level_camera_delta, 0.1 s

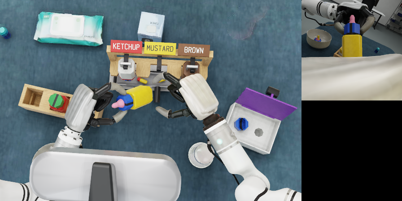R 19 900 178, -97 25 -4, -13 -37 92, 58, tips -21 88 129, -33 141 146, -32 81 87, -42 81 67, -56 83 55. L -66 880 159, 99 12 10, -2 -50 87, 34, tips -3 93 122, 13 128 146, 18 80 84, 35 78 77, 50 82 63. Camera 1124, 0 98 18, 100 0 0

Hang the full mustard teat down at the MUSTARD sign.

R493507502499498505507t500500500i500500500 L500499500500500500466t500500500i500499500
